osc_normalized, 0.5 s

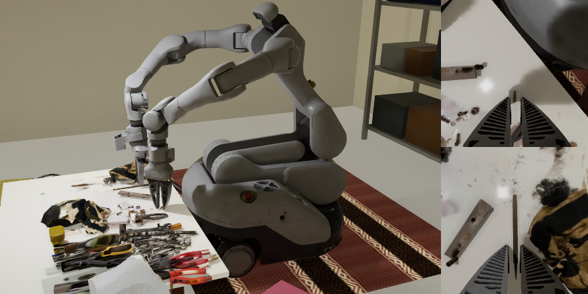R 511 -62 25, 0 1 -100, 8 -100 -1, 22. L 460 164 19, 0 0 -100, -81 58 0, 20. Base. Camera 673 1799 844, -24 -91 -34, -97 26 0

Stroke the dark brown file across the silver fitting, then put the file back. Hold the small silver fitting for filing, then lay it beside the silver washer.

[0.004, -0.001, -0.038, 0.000, 0.000, 0.000, 0.61, 0.017, -0.006, -0.015, -0.001, -0.007, -0.001, 0.67, 0.000, 0.000, 0.000]
